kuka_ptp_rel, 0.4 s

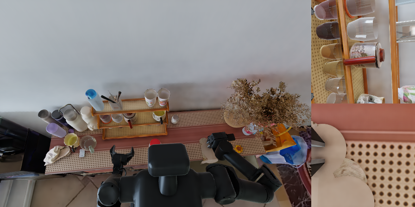R joints 23 -63 12 -125 -146 -31 -73, 269 -370 245, 0 0 -100, -100 -9 0, 20. L joints 71 9 7 -148 7 2 -2, 250 237 409, 95 -12 -29, -13 -99 -2, 107. Camera 6 55 1490, 44 -3 -90, -4 -100 1

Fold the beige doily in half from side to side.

R: PTP_REL {A1 -0.13, A2 0.05, A3 0.04, A4 0.18, A5 0.06, A6 -0.07, A7 0.13}
R: GRIP(19.9)
